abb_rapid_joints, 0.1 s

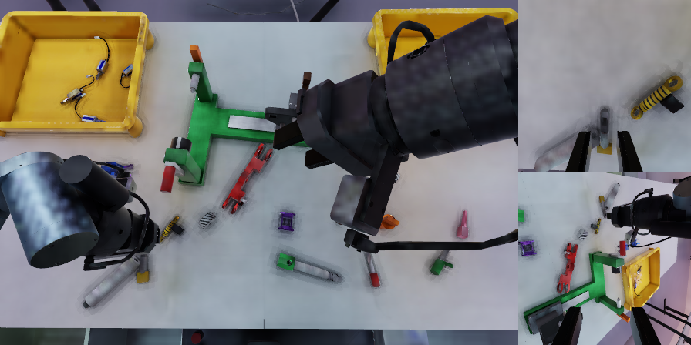R joints -67 -76 51 -132 86 -47 -14, 266 -40 290, -1 68 -74, 16 73 67, 44. L joints -20 57 -37 -122 44 85 30, 168 240 42, -12 -1 -99, 11 -99 0, 21. Camera 143 3 602, 29 0 -96, 1 -100 0
T_ROB_R: MoveAbsJ [-67.3,-76.2,50.5,-132.2,85.9,-47.3,-13.7], vmax, fine, tool0;
T_ROB_R: g_MoveTo 43.8;
T_ROB_L: MoveAbsJ [-19.8,57.3,-37.1,-122.5,44.3,84.8,29.7], vmax, fine, tool0;
T_ROB_L: g_MoveTo 21.0;

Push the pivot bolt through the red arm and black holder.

T_ROB_R: g_MoveTo 44.1;
T_ROB_L: MoveAbsJ [-19.6,56.6,-37.9,-121.4,43.4,84.0,30.1], vmax, fine, tool0;
